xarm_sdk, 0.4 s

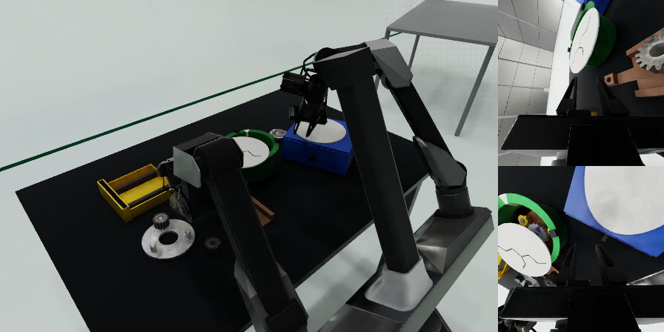R 377 -145 146, 29 -8 -95, -68 -72 -15, 30. L 409 160 120, 47 -84 -27, -45 3 -89, 32. Camera -218 593 694, 61 -53 -59, -66 -75 0
right.set_servo_cartesian([376.6, -145.1, 146.2, -171.1, -15.4, -46.0])
right.set_gripper_position(275)
left.set_servo_cartesian([408.7, 160.5, 119.8, -106.8, -21.6, -144.5])
left.set_gripper_position(290)

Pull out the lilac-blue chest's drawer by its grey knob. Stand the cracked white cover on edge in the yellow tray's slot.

right.set_servo_cartesian([350.8, -159.3, 143.8, -176.2, -7.8, -59.7])
right.set_gripper_position(290)
left.set_servo_cartesian([430.9, 151.4, 113.5, -97.9, -11.5, -158.5])
left.set_gripper_position(283)
